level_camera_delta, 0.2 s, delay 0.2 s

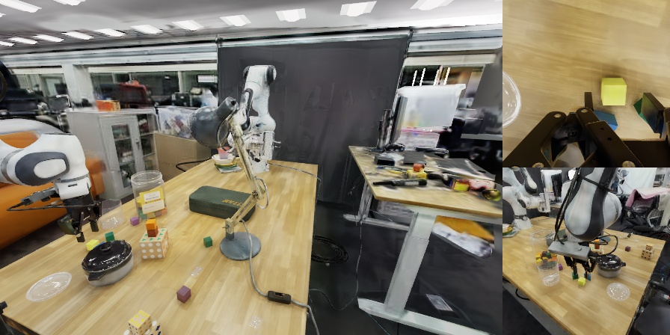R -555 453 597, 0 100 -1, 10 1 99, 51. Camera 515, 1 32 95, 100 -2 0

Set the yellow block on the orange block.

R499502506500498502501
